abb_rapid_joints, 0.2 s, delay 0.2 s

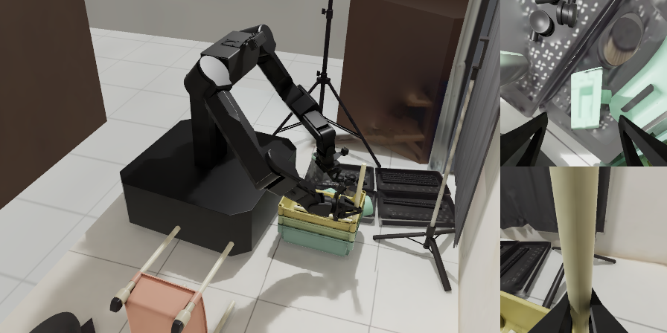R joints -52 21 110 -63 -92 -26 -40, 665 -86 251, 91 38 -16, 38 -92 -1, 13. L joints 22 -27 -49 81 117 79 6, 464 246 135, 14 19 -97, 78 -63 -1, 76. Torso joints 312. Base. Camera 889 -1524 1403, -35 75 -56, 91 42 0
T_ROB_R: MoveAbsJ [-51.5,20.7,109.8,-63.4,-92.4,-25.8,-40.3], vmax, fine, tool0;
T_ROB_R: g_MoveTo 12.8;
T_ROB_L: MoveAbsJ [22.0,-26.6,-49.4,80.6,116.8,78.7,6.1], vmax, fine, tool0;
T_ROB_L: g_MoveTo 75.9;
Set_torso [312.3];
Set_base [0.0,0.0,0.0];

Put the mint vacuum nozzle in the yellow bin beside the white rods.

T_ROB_R: MoveAbsJ [-52.5,21.6,109.8,-64.2,-92.8,-26.0,-40.3], vmax, fine, tool0;
T_ROB_R: g_MoveTo 0.0;
T_ROB_L: MoveAbsJ [22.0,-26.3,-49.4,80.5,116.8,78.6,6.1], vmax, fine, tool0;
